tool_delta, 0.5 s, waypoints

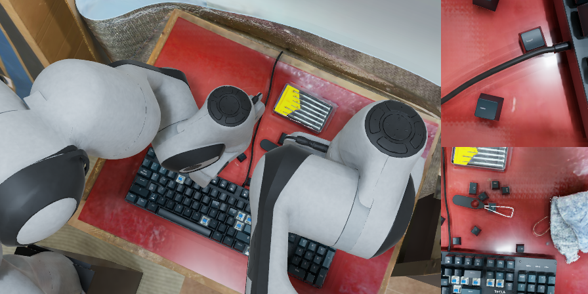R 185 863 165, -2 100 0, 94 2 -34, 78. L 14 1106 271, 1 100 0, -61 0 -79, 20. Camera 1166, 0 97 24, 100 0 0

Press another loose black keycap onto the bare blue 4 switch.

L506482496500500515502
